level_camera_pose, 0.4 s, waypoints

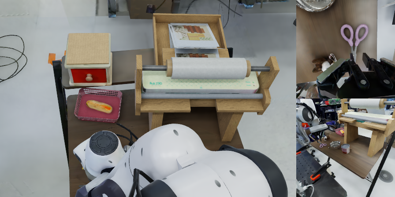R -98 1057 338, -10 99 3, -3 2 -100, 29. Camera 1093, 5 84 54, 100 -6 0
R475764334490599503497502400029

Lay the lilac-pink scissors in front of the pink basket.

R474770336490599503497503400029
